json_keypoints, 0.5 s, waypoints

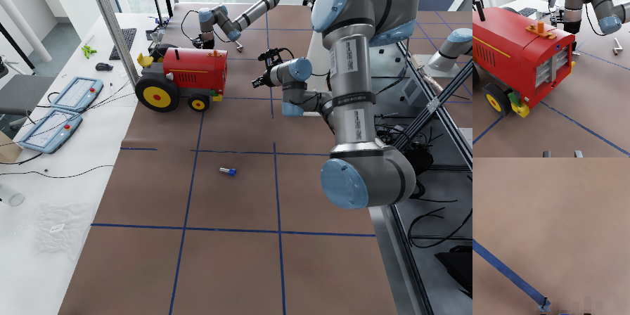R 603 -333 24, 0 0 -100, 64 -77 0, 39. L 315 228 307, 42 -61 -67, -82 -57 0, 26. Camera 375 1114 1009, 2 -56 -83, -100 -3 0
{"right": {"points": [602.9, -332.5, 144.2, 583.6, -309.7, 24.3, 621.5, -355.5, 24.2]}, "left": {"points": [264.1, 301.4, 387.2, 295.7, 214.8, 307.0, 333.6, 240.9, 307.0]}}

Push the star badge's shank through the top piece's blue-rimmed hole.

{"right": {"points": [603.2, -332.4, 141.3, 585.1, -311.4, 21.4, 620.0, -353.7, 21.3]}, "left": {"points": [263.9, 301.5, 387.0, 295.5, 214.8, 306.9, 333.5, 241.0, 306.8]}}
